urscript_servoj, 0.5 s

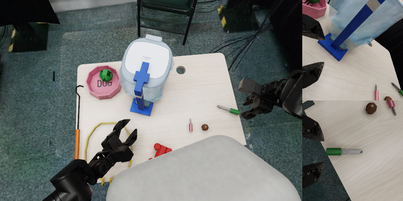R joints -71 -78 100 -109 -33 45 35, 347 -411 73, 5 9 -99, 89 -46 0, 48. L joints 20 53 -37 -125 -8 20 5, 321 102 78, 67 -51 -53, -74 -45 -51, 50. Camera 153 33 914, 31 -3 -95, -9 -100 0
servoj([-1.2446, -1.3580, 1.7459, -1.8940, -0.5844, 0.7900, 0.6141]) # right
rq_move(124) # right
servoj([0.3463, 0.9214, -0.6390, -2.1792, -0.1393, 0.3541, 0.0796]) # left
rq_move(118) # left

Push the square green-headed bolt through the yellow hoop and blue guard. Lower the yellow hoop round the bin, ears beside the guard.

servoj([-1.2458, -1.3544, 1.7462, -1.8942, -0.5847, 0.7914, 0.6087]) # right
rq_move(127) # right
servoj([0.2894, 1.0866, -0.7352, -2.2854, -0.3710, 0.4478, -0.0785]) # left
